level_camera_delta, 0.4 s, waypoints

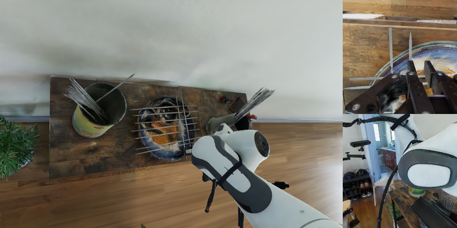R 462 690 75, -3 100 2, -99 -2 -17, 19. Camera 769, 47 84 27, 87 -49 0

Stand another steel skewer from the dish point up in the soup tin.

R508505514501496497499
